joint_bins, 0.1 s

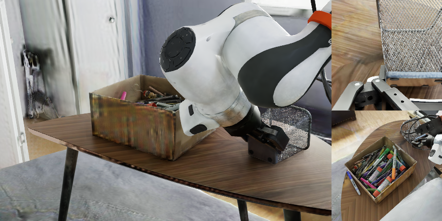R joints -6 9 34 -124 -40 94 -29, 430 52 38, -16 -73 -67, -98 22 0, 72. Camera 179 780 381, 53 -78 -35, -83 -56 0

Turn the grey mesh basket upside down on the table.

127 126 128 128 131 129 124 95
